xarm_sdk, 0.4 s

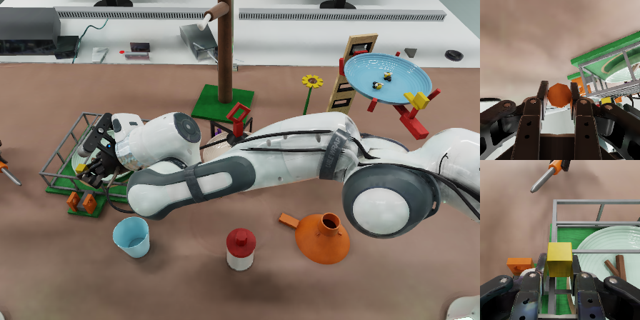R 361 365 96, 13 80 -58, 99 -16 0, 22. L 401 613 83, -38 -68 -62, 76 -62 21, 23. Camera -134 6 728, 65 -4 -76, -2 -100 3
right.set_servo_cartesian([360.7, 365.2, 96.0, -180.0, -54.2, 80.7])
right.set_gripper_position(225)
left.set_servo_cartesian([400.5, 612.6, 83.0, 161.8, 48.9, 37.0])
left.set_gripper_position(234)

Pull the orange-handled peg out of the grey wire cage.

right.set_servo_cartesian([359.6, 365.2, 90.0, -179.8, -54.4, 80.6])
right.set_gripper_position(0)
left.set_servo_cartesian([465.1, 638.3, 66.0, 174.0, 50.4, 32.1])
left.set_gripper_position(3)
